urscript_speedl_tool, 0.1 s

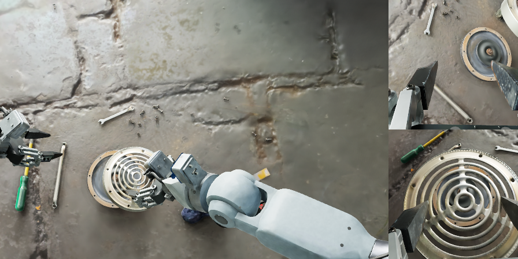R -124 1179 180, -66 71 24, 56 25 79, 82. L -313 1162 248, 63 76 16, 57 -30 -77, 60. Camera 1332, 0 97 24, 100 0 0

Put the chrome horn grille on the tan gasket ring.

speedl(in_tool([0.031, -0.067, 0.149, -0.09, -0.30, -0.46]), a=5) # right
rq_move(79) # right
speedl(in_tool([0.000, 0.000, 0.000, 0.00, 0.00, 0.00]), a=5) # left
rq_move(103) # left
